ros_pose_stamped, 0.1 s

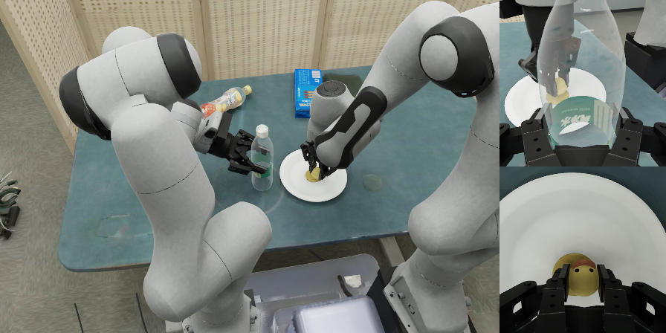R 385 -87 31, -1 -3 -100, -82 -57 2, 26. L 390 81 112, -30 -87 -38, -95 33 0, 57. Camera -332 233 1033, 61 -10 -79, -16 -99 0
right_pose: {position: {x: 0.3849, y: -0.0870, z: 0.0308}, orientation: {x: 0.885, y: -0.464, z: 0.004, w: 0.013}}
right_gripper: {position: 0.0265}
left_pose: {position: {x: 0.3900, y: 0.0808, z: 0.1124}, orientation: {x: 0.483, y: -0.676, z: 0.321, w: 0.454}}
left_gripper: {position: 0.0567}

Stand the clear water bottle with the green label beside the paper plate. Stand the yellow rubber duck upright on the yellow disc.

right_gripper: {position: 0.0003}
left_pose: {position: {x: 0.3919, y: 0.0805, z: 0.1001}, orientation: {x: 0.482, y: -0.681, z: 0.322, w: 0.448}}
left_gripper: {position: 0.0169}
